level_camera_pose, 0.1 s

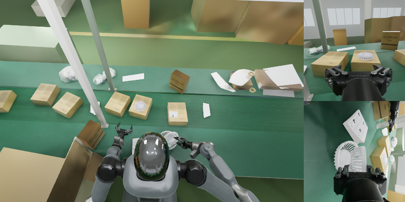R 214 1274 458, -62 62 48, -40 -77 50, 52. L -201 1237 597, 17 26 95, 98 3 -18, 102. Camera 1410, 1 83 55, 100 -1 0
R553818364438562548460423550052 L450809399517526595598503482102

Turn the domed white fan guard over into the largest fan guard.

R548820368436567538443425534012
